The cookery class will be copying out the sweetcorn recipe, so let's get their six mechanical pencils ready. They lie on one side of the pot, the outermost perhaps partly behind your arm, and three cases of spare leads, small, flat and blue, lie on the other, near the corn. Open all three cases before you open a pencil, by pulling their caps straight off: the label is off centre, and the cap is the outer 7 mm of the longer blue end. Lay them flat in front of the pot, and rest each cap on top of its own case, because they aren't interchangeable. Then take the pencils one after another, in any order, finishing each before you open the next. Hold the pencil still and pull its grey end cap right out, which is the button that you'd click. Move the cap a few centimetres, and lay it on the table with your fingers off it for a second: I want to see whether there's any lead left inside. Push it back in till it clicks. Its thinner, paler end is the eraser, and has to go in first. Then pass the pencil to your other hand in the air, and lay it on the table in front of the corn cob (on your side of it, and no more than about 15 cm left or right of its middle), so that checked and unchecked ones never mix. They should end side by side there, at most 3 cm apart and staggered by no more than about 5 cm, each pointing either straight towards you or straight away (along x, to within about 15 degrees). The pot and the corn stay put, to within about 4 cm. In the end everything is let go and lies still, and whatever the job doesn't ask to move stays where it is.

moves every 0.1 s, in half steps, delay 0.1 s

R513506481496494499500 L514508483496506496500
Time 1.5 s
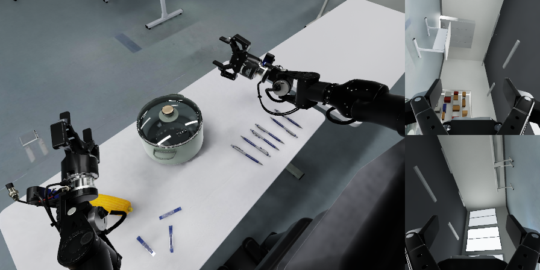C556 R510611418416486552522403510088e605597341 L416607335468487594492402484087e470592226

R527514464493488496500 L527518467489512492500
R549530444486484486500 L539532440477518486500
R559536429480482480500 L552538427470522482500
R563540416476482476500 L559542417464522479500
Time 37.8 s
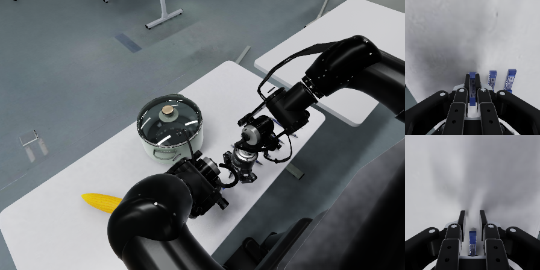C556 R528678322489599491434500576022e572565337 L510679306516598514435500576010e484567263

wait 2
R487506490
R476510482500496500500
R477510478
R480506480
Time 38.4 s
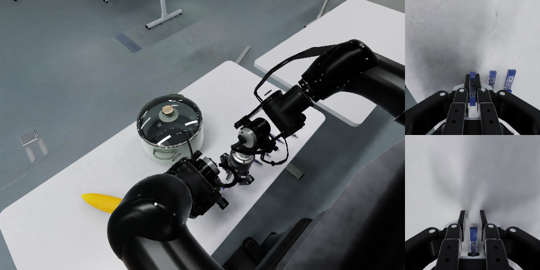C556 R524679320489599491433499574022e570567335 L510679306516598514435500576010e484567263

R491504489
R499502496
R501502499500500500478
R500500500500500500478
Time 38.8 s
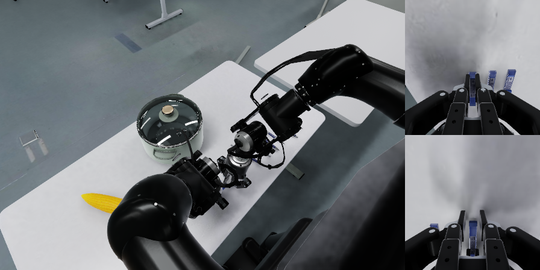C556 R523680318489599491433499574011e569568334 L510679306516598514435500576010e484567263

R503500500500500500489
R501500501500500500491
R500500500500500500491
R500500500500500500491
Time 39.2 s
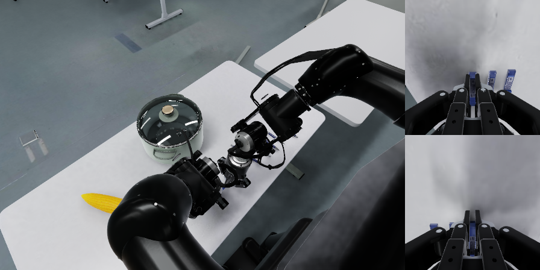C556 R523680318489599491433499574009e569568334 L510679306516598514435500576010e484567263

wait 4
R506500506
R510500510
R511500511
R513500513
R507500507
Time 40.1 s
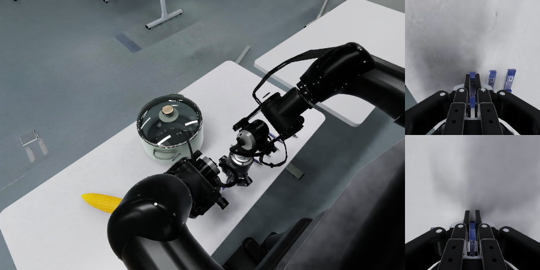C556 R525680320489599491433500574009e570567335 L510679307516598514435500576010e484567263

R501500504
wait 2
L500504500
L500508500
L500506500
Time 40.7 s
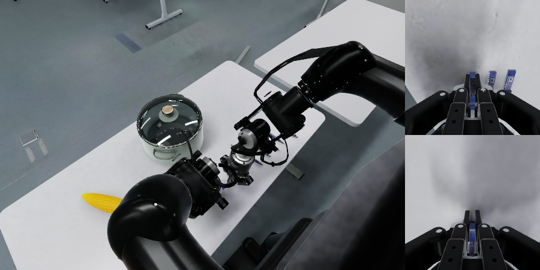C556 R526680320489599491433500574010e570567335 L510679307516598514434500576010e484567263

hold
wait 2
L501500501500502500514
L500500500500502500510
L501500499500500500508
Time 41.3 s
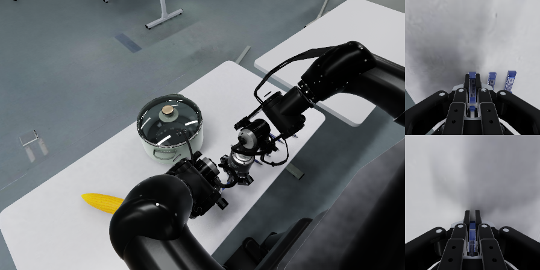C556 R526680320489599491433500574010e570567335 L510680307516598514435500576018e484568263

hold
hold
hold
R499476499
R499452499
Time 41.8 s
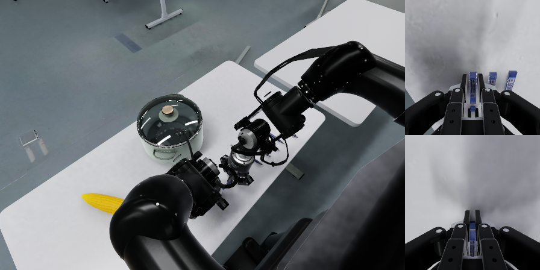C556 R526679320489599491433500574010e570566335 L510680306516598514435500576019e484567263

R474456483 L499478499
R456472465 L499456499
R459490459 L474446472497500506500
R470500468 L453450440494500509500e459446459
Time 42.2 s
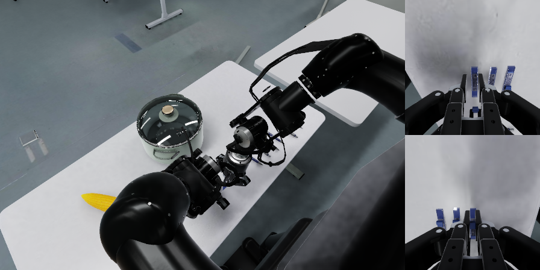C556 R519672315489599491433499574010e568563333 L509673304515598512435500576019e481562261

R486502483 L434472416492500511500e456456451
R496502490 L430490409492500511500
L438502417493498510500
L447504431496498507500
